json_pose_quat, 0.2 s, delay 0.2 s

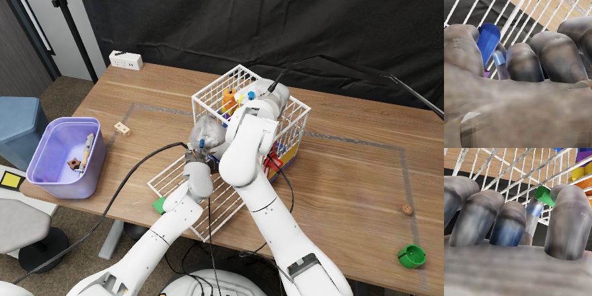R 628 2 283, 30 27 -92, -80 59 -8, 12, tips -44 -158 215, -46 -192 218, -19 -163 137, 1 -168 131, 22 -172 125. L 670 65 154, 68 -62 -40, 68 74 0, 21, tips -40 146 213, -42 192 217, -11 152 137, 10 155 132, 31 158 127. Camera 35 -43 880, 58 12 -80, 21 -98 0
{"right": {"position": [0.628, 0.002, 0.283], "rotation": [0.197, -0.449, 0.870, 0.053], "gripper": 0.012, "thumb": [-0.044, -0.158, 0.215], "index": [-0.046, -0.192, 0.218], "middle": [-0.019, -0.163, 0.137], "ring": [0.001, -0.168, 0.131], "little": [0.022, -0.172, 0.125]}, "left": {"position": [0.670, 0.065, 0.154], "rotation": [0.511, 0.303, 0.780, -0.199], "gripper": 0.021, "thumb": [-0.040, 0.146, 0.213], "index": [-0.042, 0.192, 0.217], "middle": [-0.011, 0.152, 0.137], "ring": [0.010, 0.155, 0.132], "little": [0.031, 0.158, 0.127]}}

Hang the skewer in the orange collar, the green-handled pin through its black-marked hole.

{"right": {"position": [0.626, 0.003, 0.286], "rotation": [0.199, -0.448, 0.870, 0.051], "gripper": 0.000}, "left": {"gripper": 0.003, "index": [-0.042, 0.191, 0.217]}}
